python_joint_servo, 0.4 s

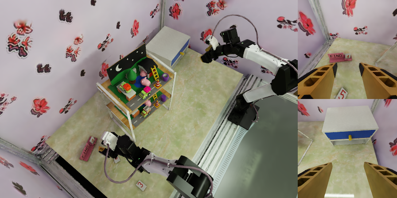R joints -24 68 55 -31 -18 -17, 333 -396 200, 74 1 -67, 1 -100 0, 69. L joints 0 94 44 29 -9 -6, 464 336 143, 92 17 -37, 19 -98 4, 52. Camera 119 448 1024, 31 -42 -86, -81 -59 0
right.servo_j([-0.415, 1.194, 0.952, -0.533, -0.313, -0.291])
right.gripper.move(0.069)
left.servo_j([-0.007, 1.649, 0.764, 0.512, -0.150, -0.103])
left.gripper.move(0.052)

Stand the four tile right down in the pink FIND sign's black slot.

right.gripper.move(0.070)
left.servo_j([0.084, 1.095, 0.550, 0.156, 0.184, 0.012])
left.gripper.move(0.068)
